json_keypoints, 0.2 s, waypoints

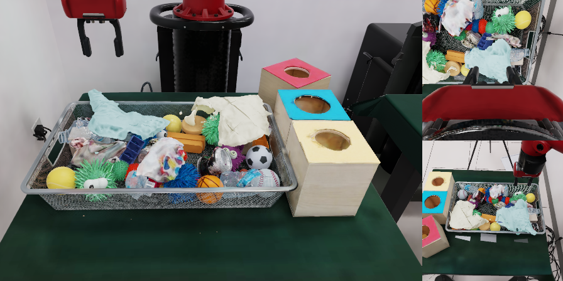R 580 -218 279, 1 0 -100, 0 -100 0, 45. Camera 1177 -68 521, -79 8 -61, 7 100 4
{"arm": {"points": [579.4, -218.7, 399.0, 580.2, -185.9, 279.1, 580.1, -251.0, 279.0]}}

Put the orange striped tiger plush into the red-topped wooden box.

{"done": true}
